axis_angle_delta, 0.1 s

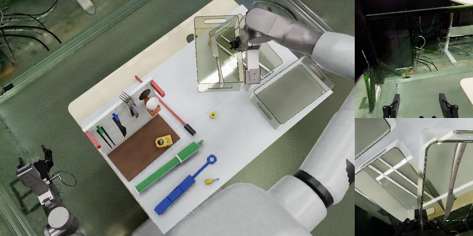R 415 -501 165, 20 -16 -97, 62 79 0, 3. L 577 246 120, 95 -13 -27, -14 -99 -3, 70. Camera 109 34 1206, 23 -20 -95, -64 -77 0

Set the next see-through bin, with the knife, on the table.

right position: 1.7 1.4 0.2; rotation: 0.03 -0.07 1.00 9.0; gripper: 0.0
